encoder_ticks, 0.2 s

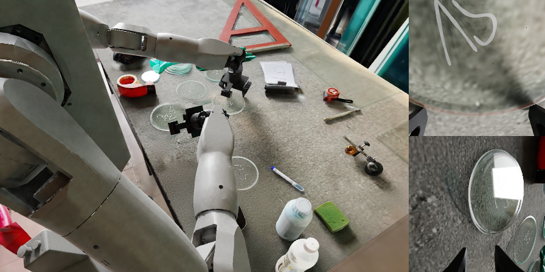R joints -30 -36 65 108 37 30 49, 382 97 96, -13 71 -69, 10 70 71, 24. L joints 45 32 -57 -65 -54 -27 72, 698 248 13, 15 11 -98, -56 83 1, 89. Camera 118 -528 804, 31 57 -76, 88 -47 0
1703,1636,2783,3277,2473,2385,2600,24,2562,2410,1396,1309,1432,1742,2866,89

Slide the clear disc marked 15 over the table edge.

1681,1617,2780,3284,2469,2373,2654,36,2544,2422,1396,1261,1440,1770,2894,90
